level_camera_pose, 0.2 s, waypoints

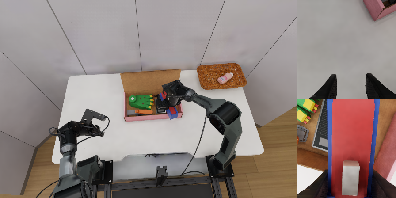R 99 927 465, -4 99 11, 92 0 40, 46. L -294 874 318, 15 91 38, 93 -1 -36, 35. Camera 1051, -2 88 48, 100 2 0
R525732366496599511592500540046 L426718330515591538593499464035

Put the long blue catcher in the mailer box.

R526730372496599515596500527001 L426718330515591538593499464036
